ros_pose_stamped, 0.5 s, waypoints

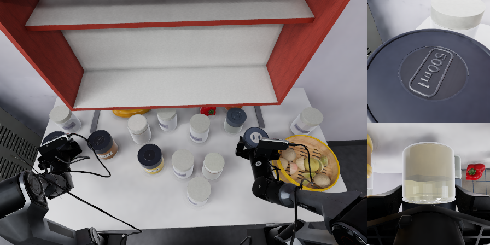R 318 -260 100, 88 -13 -45, 15 99 1, 87. L 333 468 80, 79 41 -46, 47 -88 0, 84. Camera -5 1 803, 51 -1 -86, -3 -100 -1
right_pose: {position: {x: 0.3176, y: -0.2599, z: 0.1002}, orientation: {x: 0.068, y: 0.849, z: -0.035, w: 0.523}}
right_gripper: {position: 0.0868}
left_pose: {position: {x: 0.3330, y: 0.4681, z: 0.0803}, orientation: {x: -0.829, y: -0.206, z: -0.505, w: 0.123}}
left_gripper: {position: 0.0842}

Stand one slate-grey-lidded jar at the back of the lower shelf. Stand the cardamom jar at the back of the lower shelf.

right_pose: {position: {x: 0.3504, y: -0.1712, z: 0.2377}, orientation: {x: -0.151, y: 0.835, z: 0.100, w: 0.519}}
right_gripper: {position: 0.0465}
left_pose: {position: {x: 0.3508, y: 0.3834, z: 0.2344}, orientation: {x: -0.843, y: -0.119, z: -0.520, w: 0.069}}
left_gripper: {position: 0.0440}
